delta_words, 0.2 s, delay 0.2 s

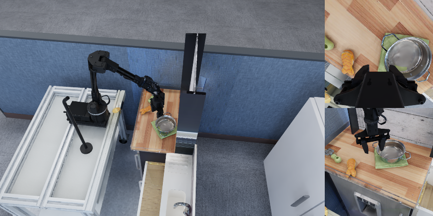R -24 955 731, -1 100 1, 56 2 -83, 37. Camera 1028, 0 78 62, 100 0 0

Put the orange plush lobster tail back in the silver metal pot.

R left 36 down 1 away 43 tipnear 1 cw 1 open 2
